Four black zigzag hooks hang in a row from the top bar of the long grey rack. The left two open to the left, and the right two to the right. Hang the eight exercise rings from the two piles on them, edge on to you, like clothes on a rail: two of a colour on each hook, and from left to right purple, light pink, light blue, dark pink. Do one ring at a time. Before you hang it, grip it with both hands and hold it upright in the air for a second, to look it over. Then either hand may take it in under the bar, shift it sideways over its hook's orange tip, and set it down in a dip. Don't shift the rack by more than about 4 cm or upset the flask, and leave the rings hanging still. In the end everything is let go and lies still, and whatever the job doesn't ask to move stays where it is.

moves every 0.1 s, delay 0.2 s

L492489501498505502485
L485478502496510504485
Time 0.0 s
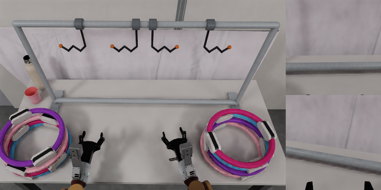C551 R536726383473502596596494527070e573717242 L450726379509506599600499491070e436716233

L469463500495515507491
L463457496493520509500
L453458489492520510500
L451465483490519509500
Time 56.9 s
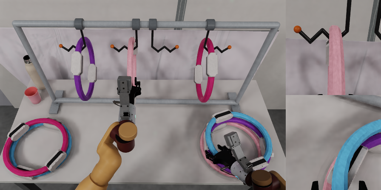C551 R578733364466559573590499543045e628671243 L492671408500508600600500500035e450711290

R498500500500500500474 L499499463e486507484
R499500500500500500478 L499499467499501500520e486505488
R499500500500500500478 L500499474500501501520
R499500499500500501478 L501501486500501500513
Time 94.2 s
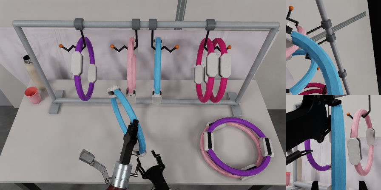C551 R505701346453464581586500550056e595709242 L498669361523453585531421447022e439719240

R495493512
R497497506500500500460
R499498502500500500460
R500498501500500500460
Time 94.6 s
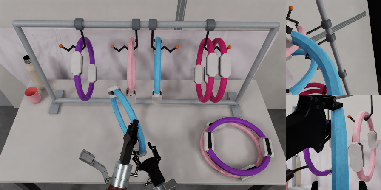C551 R503699351453464581586500550045e593711246 L498669361523453585531421447022e439719240

R500498501500500500474
R500498500500500500479
R501498500501500500479
R501498500501500500479
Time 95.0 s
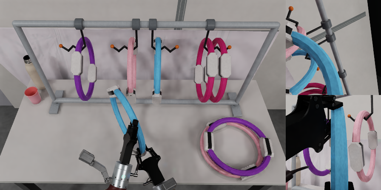C551 R503699351453464581586500550022e592711246 L498669361523452585531421447022e439719240

hold
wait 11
L500501501500500500522
L500501501500500500522
L500501500500500500518
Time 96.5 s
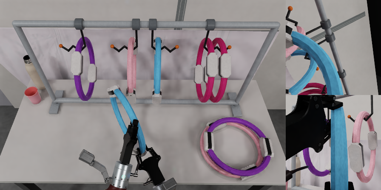C551 R503699351453464580586500550022e593711246 L498669361524452585531421447024e439719240

hold
hold
hold
hold
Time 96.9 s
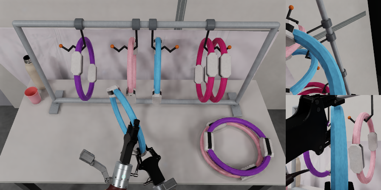C551 R503698351453463580586500550022e593711246 L499669361524452585531421447043e438719240

L492501492500500500513
L485502483500500500513
R508505489498501500490 L474510478500499501508
R517510478497501499490 L466517478499499503500
R534517468495503498490 L464528490497498508500
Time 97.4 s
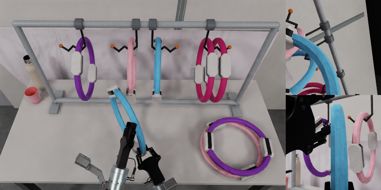C551 R504699350454464581587500550022e595709244 L493670355524451584531422446055e433715235

R547519464494506498490 L466534501496497512500
R557518469492510498490 L469537513495497514500
R561515476491512499490 L472537520494497515500
R562508494491516500490 L473536525494498516500
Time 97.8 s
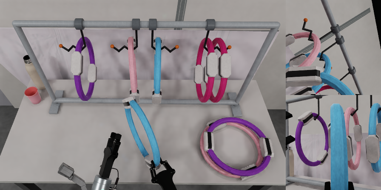C551 R522705338460471587591502542022e605699234 L479682354527460587544424452055e421708228

R561503509490520500490 L472535527494498516500
R543490532493517499490e496502497 L475528524495497514500
R526481550495513499490e486521511 L480523520496498512500
R515470559498510499490 L486516514497499509500
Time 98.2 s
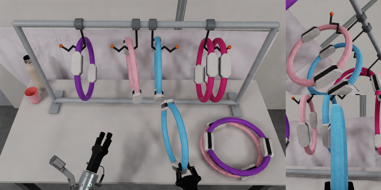C551 R545707343483485597598504518022e610693230 L468696363531474591561431460055e413704230

R508465561499508499490 L489512511498499507500
R504461560498506499490 L495506505499500503500
R503459560498504500490 L497503502
R503454558498503500490
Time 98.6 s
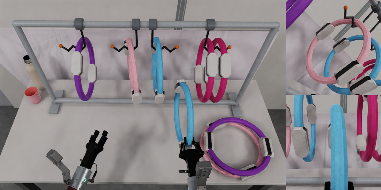C551 R548698367495493600600503505022e603703242 L464701367533480592567436463055e411702233

R503454557497503499490 Le504503498
R503451555497503499490 Le504503498
R503449554496503499490
R503453545496502499490
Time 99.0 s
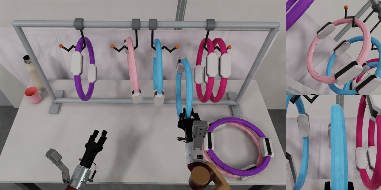C551 R548685387498500600600502502022e595710261 L464701367533480592567436462055e411703233

R503458537497502500490e478492553
R503470526497502500490e482492537
R502478518
R502488509
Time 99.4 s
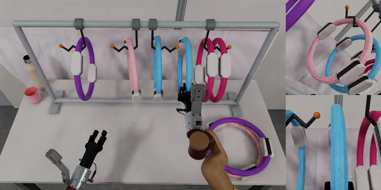C551 R548668405501508600600500499022e586708284 L464701367533481592567436463055e411703233

R502496504
hold
hold
hold
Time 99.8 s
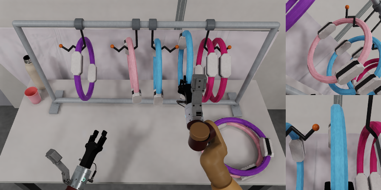C551 R548665407501508600600500499022e584707289 L464701367533481592567436463055e411703232

hold
hold
hold
hold
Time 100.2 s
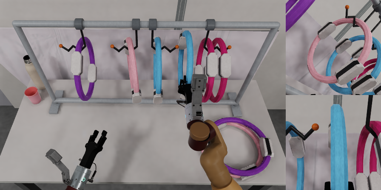C551 R548665407501508600600500499022e584707289 L464701367533481592567436463055e411703232

hold
hold
hold
hold
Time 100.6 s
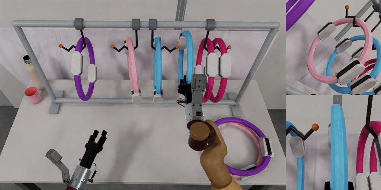C551 R548665407501508600600500499022e584707289 L464701367533481592567436463055e411703232

hold
hold
hold
hold
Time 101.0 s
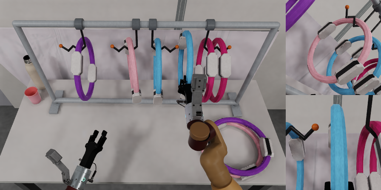C551 R548665407501508600600500499022e584707289 L464701367533481592567436463055e411703232

hold
hold
hold
hold
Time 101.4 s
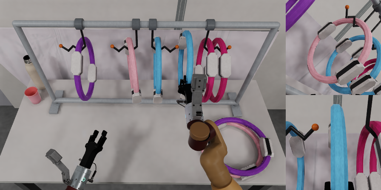C551 R548665407501508600600500499022e584707289 L464701367533481592567436463055e411703232

hold
hold
hold
hold
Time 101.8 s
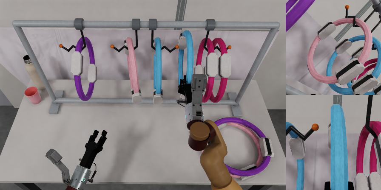C551 R548665407501508600600500499022e583707289 L464701367533481592567436463055e411703232

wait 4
R489500500
R479501501499500499490
R464503501
R458503502
